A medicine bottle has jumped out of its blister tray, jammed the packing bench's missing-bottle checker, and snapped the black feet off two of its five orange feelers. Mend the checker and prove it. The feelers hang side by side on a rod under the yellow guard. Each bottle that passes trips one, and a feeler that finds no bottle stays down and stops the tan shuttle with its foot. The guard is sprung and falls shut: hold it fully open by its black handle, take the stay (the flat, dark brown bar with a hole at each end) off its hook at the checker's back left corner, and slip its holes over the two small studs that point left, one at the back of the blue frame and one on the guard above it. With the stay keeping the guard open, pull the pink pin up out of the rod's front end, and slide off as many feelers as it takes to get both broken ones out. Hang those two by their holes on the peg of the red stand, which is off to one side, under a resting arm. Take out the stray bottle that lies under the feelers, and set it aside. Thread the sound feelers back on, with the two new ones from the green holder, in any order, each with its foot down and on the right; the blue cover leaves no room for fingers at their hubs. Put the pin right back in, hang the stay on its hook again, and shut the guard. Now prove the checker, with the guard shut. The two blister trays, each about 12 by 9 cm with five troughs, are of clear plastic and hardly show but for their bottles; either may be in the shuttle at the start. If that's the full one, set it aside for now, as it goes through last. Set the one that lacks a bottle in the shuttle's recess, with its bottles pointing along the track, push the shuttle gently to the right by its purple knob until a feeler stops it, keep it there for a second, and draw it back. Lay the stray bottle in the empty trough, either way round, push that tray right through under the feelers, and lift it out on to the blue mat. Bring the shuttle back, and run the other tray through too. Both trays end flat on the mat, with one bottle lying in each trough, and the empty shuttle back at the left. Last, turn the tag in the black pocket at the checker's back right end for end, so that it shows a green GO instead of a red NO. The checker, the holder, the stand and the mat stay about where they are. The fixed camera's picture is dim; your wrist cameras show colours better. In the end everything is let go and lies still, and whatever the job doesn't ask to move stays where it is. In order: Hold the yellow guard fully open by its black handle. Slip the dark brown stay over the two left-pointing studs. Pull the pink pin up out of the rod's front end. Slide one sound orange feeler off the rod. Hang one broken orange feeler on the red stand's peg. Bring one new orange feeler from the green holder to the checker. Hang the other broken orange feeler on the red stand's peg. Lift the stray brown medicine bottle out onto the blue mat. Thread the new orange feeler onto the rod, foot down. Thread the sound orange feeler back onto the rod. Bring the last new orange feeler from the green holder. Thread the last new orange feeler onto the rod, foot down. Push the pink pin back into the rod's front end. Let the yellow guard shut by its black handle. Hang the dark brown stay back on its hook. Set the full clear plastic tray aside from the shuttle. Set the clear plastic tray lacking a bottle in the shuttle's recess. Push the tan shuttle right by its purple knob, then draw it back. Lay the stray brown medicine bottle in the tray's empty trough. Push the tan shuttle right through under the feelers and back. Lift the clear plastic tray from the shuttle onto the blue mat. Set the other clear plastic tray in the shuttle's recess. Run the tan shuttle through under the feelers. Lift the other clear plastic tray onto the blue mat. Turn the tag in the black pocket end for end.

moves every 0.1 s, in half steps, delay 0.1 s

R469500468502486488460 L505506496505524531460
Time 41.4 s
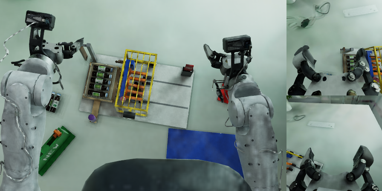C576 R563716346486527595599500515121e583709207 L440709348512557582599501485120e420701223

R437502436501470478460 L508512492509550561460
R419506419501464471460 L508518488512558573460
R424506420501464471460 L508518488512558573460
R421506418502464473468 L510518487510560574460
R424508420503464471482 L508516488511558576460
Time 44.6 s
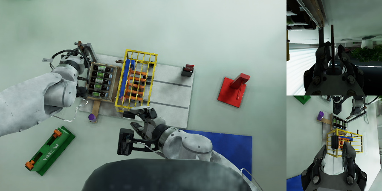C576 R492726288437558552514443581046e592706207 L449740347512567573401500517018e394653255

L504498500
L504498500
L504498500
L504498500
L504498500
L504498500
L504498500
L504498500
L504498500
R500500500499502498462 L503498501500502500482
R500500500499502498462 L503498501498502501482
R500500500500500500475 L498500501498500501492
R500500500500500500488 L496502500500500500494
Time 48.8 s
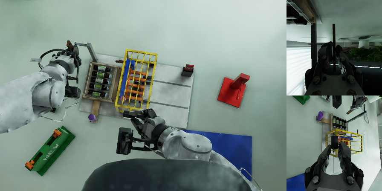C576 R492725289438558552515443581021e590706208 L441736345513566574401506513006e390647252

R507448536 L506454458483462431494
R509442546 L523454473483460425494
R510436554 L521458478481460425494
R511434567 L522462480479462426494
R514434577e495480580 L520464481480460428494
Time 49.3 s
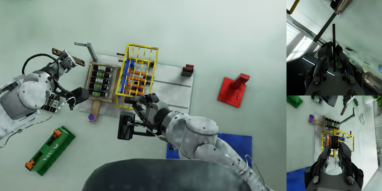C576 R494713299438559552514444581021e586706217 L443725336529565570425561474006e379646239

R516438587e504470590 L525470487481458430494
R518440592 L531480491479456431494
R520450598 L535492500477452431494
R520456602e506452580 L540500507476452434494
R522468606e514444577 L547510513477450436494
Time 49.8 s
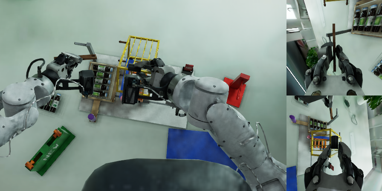C576 R498698322437558552515443581021e584698238 L451720334540556573501579439006e379651235

R524476605 L547516517476448439494
R521488600 L550520515473448438494
R520494598 L549518518473448438494
R519502590e509444551 L550518520473448438494
R518508582e514440548 L548518521473448438494e545574509
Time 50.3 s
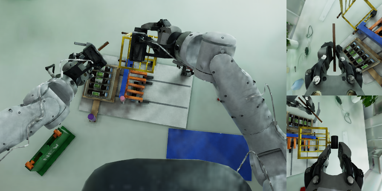C576 R502695344437557553515442580021e584688251 L462724338535552578564548440006e385662240

R517512569 L549532529474450439494e558582508
R514514564 L551546537472450440494
R511514552 L543554545478462453494
R511514541e501462523 L535554550482474464494
R508508523e513466516 L527560552485478470494
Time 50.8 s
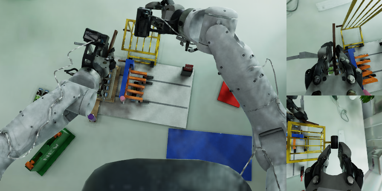C576 R505697360437557553515442580021e583679260 L475733347530554578594496467006e400679243

R505504507 L527558552486480473494
L515536530492488486494
L501512513497494497494
L497498503
hold
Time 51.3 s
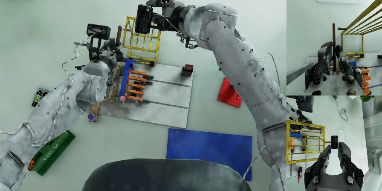C576 R505698362438558553515442580021e585675262 L479742354529556577596480478006e412685246

hold
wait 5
L508500499501500497494
L514500496505500496494
L517502493
L514504492
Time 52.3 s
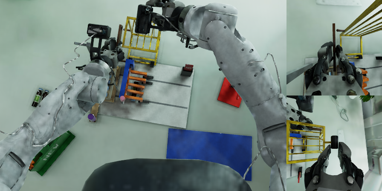C576 R505698362437558553515443580021e585675262 L480742354529555578595479479006e412686246

L514500496
L518500497
L524502494
L526502495
L523498497
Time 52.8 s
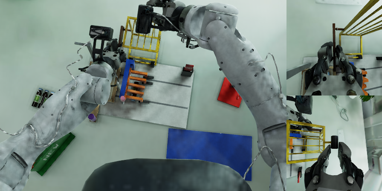C576 R505698362438558553515442580021e585675262 L481743354528555579596480480006e414687246

L520498496
L514496498
L514496496
L514494496
L514494496
L512494497
L512496497
L512496497
L512496497
L512496497
L512496497
L512496497
L512496497
L510496498
L510496498
L510496498
L510496498
L510496498
L510496498
L510496498
L510496498
L510496498
L503496501
L496496502
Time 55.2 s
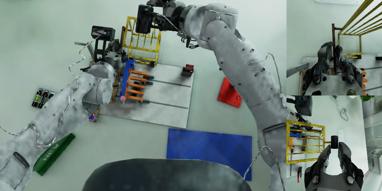C576 R505698362438558553515442580021e585675262 L483743354529555579596479480007e414687246

L490496502499504498494
L486496504
L487496506
L488496507
L488496507
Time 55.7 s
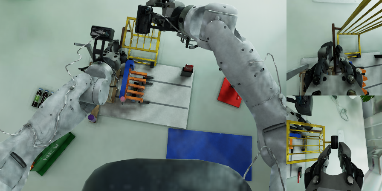C576 R505698362438558553515443581021e585675262 L482743353532555577595478476007e413686246

L488496507
L488496507
L490496507
L490496507
L490496507
L490496507
L490496507
L490496507
L490496507
L490496507
L483492505503496503494
L477488503504496505494
R503500503 L485488504503498503494
R506500504 L494490507
R507500506 L501490508
R507500506 L506490508
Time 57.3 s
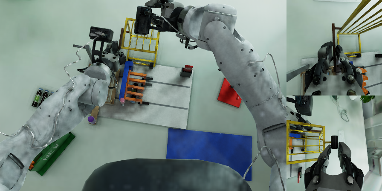C576 R504698361437558552514443581021e585675262 L481743352531556577595479477007e412686245

R507500506 L508490509
R506500504 L512492508
R504498505 L509492507
R503498503 L505492507
R503498503 L502494506
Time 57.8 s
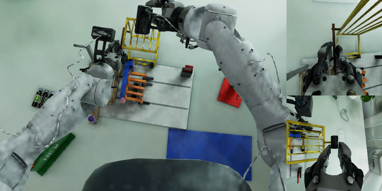C576 R505698361437558552514443581021e585675262 L483743353530555578595480478007e413686246

R503498503 L502494506
R503498503 L502494506
R503498503 L502494504
L502494504
L502494504
L502494504
L502494504
L502494504
L502494504
L501494502
L501494502
L501496502
L501496502
L501496502
L504496500
L509496501
L508496499
Re507492501 L506496499
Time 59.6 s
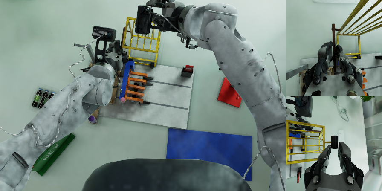C576 R505698361438558552514443581021e585675262 L483742353529555578596480478007e414687246

R498498494e512490502 L506496498504500498494
R494496487 L506494498
R492494482 L505494496508502499494
R490492476 L503492497510502498494
R490492476 L501492497510500498494
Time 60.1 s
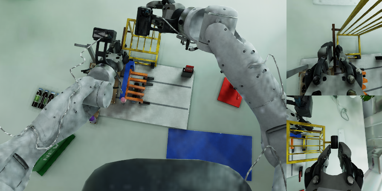C576 R505697360439558553515443580021e587674261 L484742353530552580595481477007e414687245

R489494481e516492497 L501494497507500497494
R490496487e513490501 L501496497
R492498492 L502496499
R491498495 L502496499
R491498495
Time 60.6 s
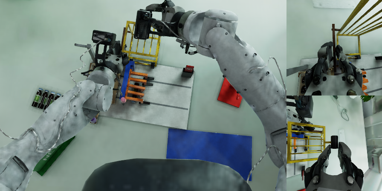C576 R505697357439558553515442580021e589673261 L484742352530548582595480477007e413688244

R491498493
R491498493
R491498495
R491498495
R491498495
R491498495
R493498494
R493498494
R494498496
R494498496
R494498496
R494498496
R494498496
R496502506496498502490 L501500502496500502494
R500504515494500501490 L501502502494500501494
R502506521491502499490 L502504504492500501494
R502506521490502502490 L502504504492500501494
R502502514 L502502504494498501494
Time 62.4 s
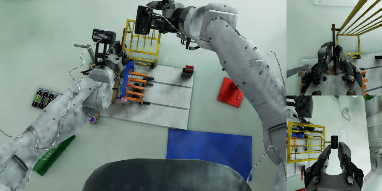C576 R505698360438560550515447583021e587671262 L484742352530552580595480477007e413688244

R501500506e506480508
Re511480506 L507500501
L509498501
L513498499
L514500498
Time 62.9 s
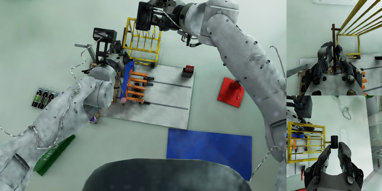C576 R506698361438561549516448584021e587668264 L484742353529553580596480479007e414687245

L513500499
L510500498
L510500498
L508500499
L507500497
L507500497
L508500499
L508498499
L507498497
L507500497
L508500499
L508500499
L507500497
L509498496500504500494
L510498498501508502494
L510500498501506502494
L510500498
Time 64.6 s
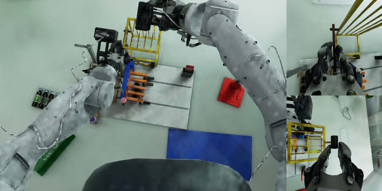C576 R505698361438561549516448584021e588668264 L485742353530553579595481477007e414687246

R500498496502500499490 L509500496502502499494
R501498491504500498490e516490497 L507498497
R500496485507500497490e525492493 L507498495506502498494
R502496480511498495490 L506498493509502496494
R502498480509498496490 L505500491508502499494
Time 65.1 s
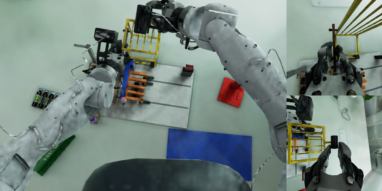C576 R504697359438559552516445582021e590667263 L485741353531550581595481476007e414687245

R504498483507500497490 L505500491506502499494
R504502489 L504502494
R505504496 L505504496
R504504500 L505504496
R504504500 L505504496
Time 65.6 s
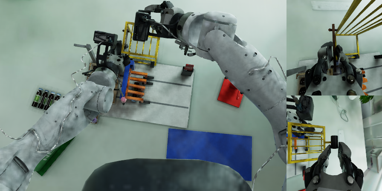C576 R504696356439557554515441579021e593668261 L485741352532546583595481474007e414688244

R504504500 L505504496
R506504499 L505504496
R506504499 L505504496
R504504500 L505504496
R504504500 L503504497
R504504500 L503502497
R504504500 L503502497
R504504500 L503502497
R504504500 L503502497
R504502500 L503502497
R504502500 L504502498
R504502500 L504502498
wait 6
R500500500500500500526 L500500500500500500514
R500500500500500500526 L500500500500500500511
R498500501500500500519 L496506500498498501507
L481526495493496503500
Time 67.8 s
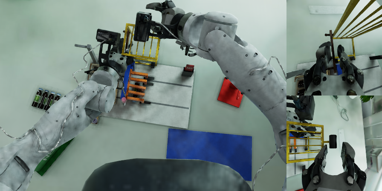C576 R505696356439558554515441579043e593669261 L488737353534543584594480472016e414688244

L484524494494496502500
R495498498 L484522494494498502500
R495498498 L484522494495498504500
R522480465496500502500 L477506466
R545464433492500501500 L467492438497502503500
R538494407477500503500 L469498407501520506500
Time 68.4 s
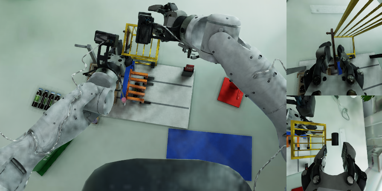C576 R508695352440559553515443581045e596669259 L486736349534544583594480472016e410687242

R512538390465498504500 L470510391504532509500
R498562383460498502500 L475518382505540511500
R499562387460500502500 L475520382506542513500
R497568392462500503500 L474518383507542512500
R499578400464500502500 L474518385507542512500e442456447
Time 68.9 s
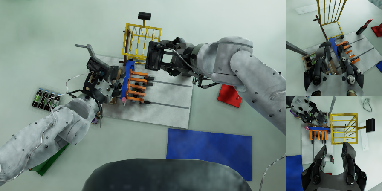C576 R511705325438571533517472594045e606671251 L483733323558539572580490441016e391679230

R500588413468498501500 L472520386506542513500e450456450
R499594426472498501500e502538469 L472518386506542513500
R498600435477500501500e497542468 L476518434502522510500
R496604441479500502500 L482520479498504505500
R495562463486500502500 L488516497
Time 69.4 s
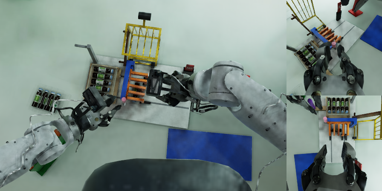C576 R512728306437577514517496598045e608678243 L481733300576539553557500418016e380670221

R497522484494500501500 L486518497497498503500
R496496500 L486518497495496504500
R496496500 L486518497495496504500
R496496500 L487518499497496503500
R496496500 L485520500498496505500
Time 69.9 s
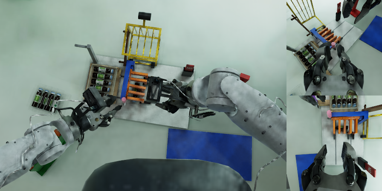C576 R512733303437577511517500598045e608680242 L481732300576538553557500418016e380669221

R496496500 L485518500498498505500
R496496500 L487518499495498504500
R497498499 L487518499495498504500
L485518500497496503500
L485518500
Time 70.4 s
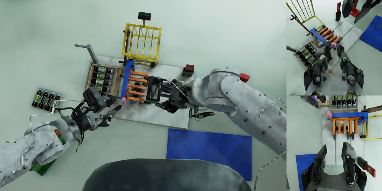C576 R512733303437577511517500599045e608680242 L481732300576539552557500418016e380669221

L485518500497496503500
L485518500498498505500
L485518500498498505500
R473528503500498500470 L502528510497496503509
R447558503501498502470 L518538523497496503509
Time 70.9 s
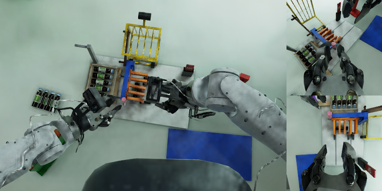C576 R511734304437577511517499599040e607681242 L482733300576538553557500418018e381670221

R444566496498498501480 L511532515495496504506
R458556499497500499495 L494522507498496505500
R467544503 L486520502498496505500
R468540503 L487518499
R482524499 L487518499
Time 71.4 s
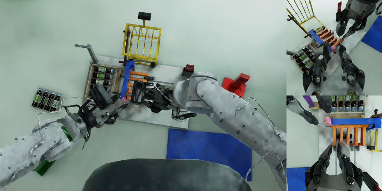C576 R500746305436576511516499599015e598686245 L485735302575538553557500418025e384674224

R495510498 L487518499
L487518499
L487518499
L487518499
L488514498
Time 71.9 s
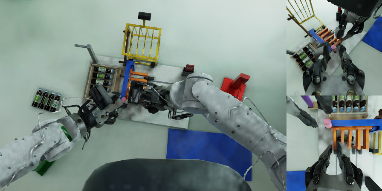C576 R498748304436576511516500599015e596687245 L485736303575539553558500419025e384674223

L493508499
L496504500
L496504500
L497504499
L498504501
L498504501
L497504499
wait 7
L505504507
L511508510
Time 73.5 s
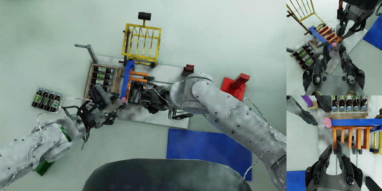C576 R498748304437577511517500599015e596687245 L484738303574541554559500419025e384674224

L516506513
L516506513
L510504509
L505500502
hold
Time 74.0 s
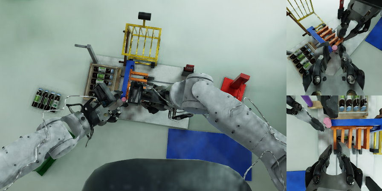C576 R498748304437577511517500599015e596687245 L486739305574541554559500419025e386676225

hold
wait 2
L503498501500502500475
L501498502500502500475
L501500502500500500487
L500500500500500500487
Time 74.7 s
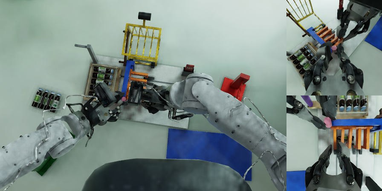C576 R498748304437577511517500599015e596687245 L487739305574541553558500419014e386676225

L500500500500500500487
L500482500
L500462500
L500450500
L500450500
L483484470501522528490
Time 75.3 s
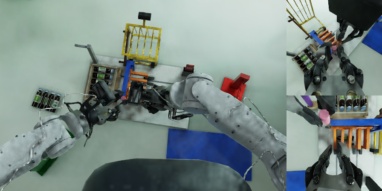C576 R498748304437577511517500599015e596687245 L487731304574541553558500419014e383672225

L465518439503542558490
L455530430503550568490
L459528430502552566490
L452526440504550566490
L448528444505552567490
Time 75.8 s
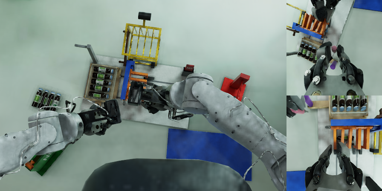C576 R498748304437577511517500599015e596687245 L477739288558577527516521404014e380664228

L440528456502552566490
L437528464502552566490e521512534
L427530477504550566490e527514536
L427530477502550565490
L429536483502546560490
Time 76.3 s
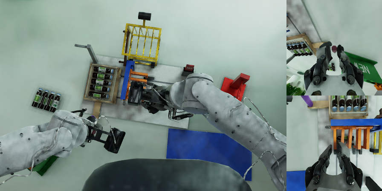C576 R498748304437577511517500599015e596687245 L458748278509599513458515410014e384664236

L441542484501540552490
L467548490499522529490e526500535
L491550495499508509490e518494527
L494528502
L497510499
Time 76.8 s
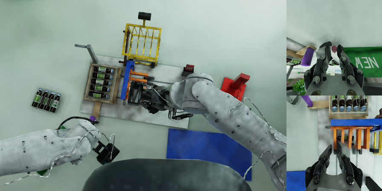C576 R498748304437577511517500599015e596687245 L448758275482597515437500423014e390666244

hold
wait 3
L500500500500500500517
L500500500500500500517
L500500500500500500513
hold
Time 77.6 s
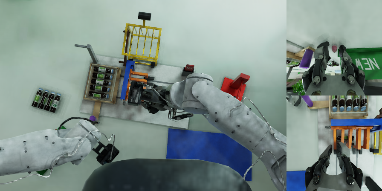C576 R498748304437577511517500599015e596687245 L448759275482597515436500423029e390665244

hold
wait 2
L502460495500494496500
L503420488499488494500
L487392490504462483500
L470386491506438473500e433412446
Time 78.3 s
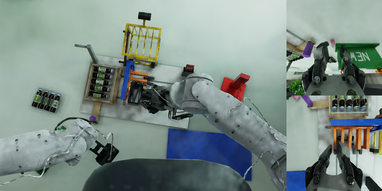C576 R498748304437577511517500599015e596687245 L447746272487598511448503415029e385659239

L451408493508426468500e427412416
L450432491507422466500
L445460484505418465500
L447476484505420465500
L445486478502418464500
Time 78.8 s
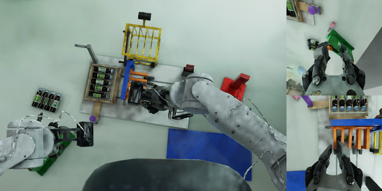C576 R498748304437577511517500599015e596687245 L437731270508599514513513402029e372642220

L443488479502418464500
L440488478501418467500
L444490476501418467500
L464496483501454482500
L486502488498488496500
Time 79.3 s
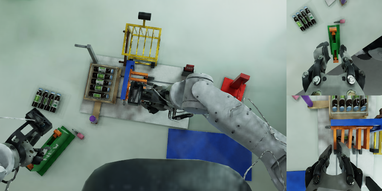C576 R498748304437577511517500599015e596687245 L425727267524593529576501435029e370626195

L502500495
L503500497
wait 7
R500500500500500500485 L499500498500500500509
R500500500500500500485 L499500498500500500509
R500500500500500500493 L500500500500500500506
